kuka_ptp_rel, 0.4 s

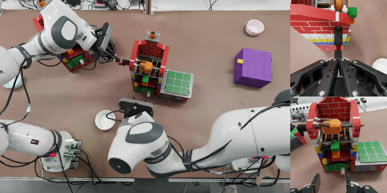R joints 90 15 3 -104 -49 99 121, 164 56 317, 75 -14 -65, -19 -98 -1, 48. L joints -14 -15 -16 -136 -46 123 97, 374 172 320, -12 -56 -82, -98 21 0, 0. Camera -68 31 1063, 32 0 -95, 1 -100 0

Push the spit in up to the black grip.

R: PTP_REL {A1 -0.10, A2 0.00, A3 0.14, A4 0.06, A5 -0.02, A6 -0.08, A7 0.00}
R: GRIP(47.6)
L: PTP_REL {A1 -0.02, A2 -0.44, A3 -0.01, A4 -0.27, A5 -0.05, A6 0.01, A7 0.03}
L: GRIP(0.5)
